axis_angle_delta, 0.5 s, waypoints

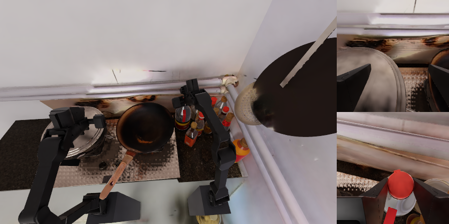R 505 -187 275, 67 17 -72, 24 -97 -1, 31. L 357 307 358, 87 0 -49, 0 -100 0, 86. Camera -60 -62 885, 62 -3 -79, -6 -100 -2

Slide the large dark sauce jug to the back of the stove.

right position: 0.8 0.2 0.5; rotation: 0.23 -0.97 0.00 1.4; gripper: 0.0
left position: 0.0 0.0 0.0
